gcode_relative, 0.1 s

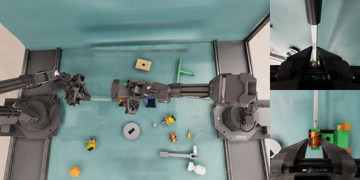R 77 58 66, 2 47 -88, 100 -4 1, 30. L 87 235 59, -25 -50 -83, 96 -3 -28, 10. Camera -159 -6 1039, 28 2 -96, 1 -100 -1

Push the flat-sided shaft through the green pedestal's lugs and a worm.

T1 G91 G1 X-0.3 Y-0.3 Z-1.3 A0.4 B0.0 C0.1 S8.5
T2 G91 G1 X0.0 Y0.0 Z0.0 A0.0 B0.0 C0.0 S0.0
